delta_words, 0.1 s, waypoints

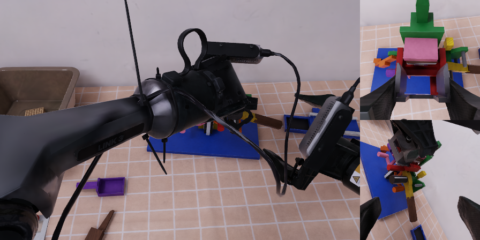R 171 383 339, -47 27 84, 45 -75 49, 100. L 48 393 408, 6 75 66, 99 1 -11, 56. Camera 543, -2 73 68, 100 3 0

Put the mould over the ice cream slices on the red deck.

R right 0 tipaway 0 open 1 L right 1 up 1 away 7 tipleft 1 close 11
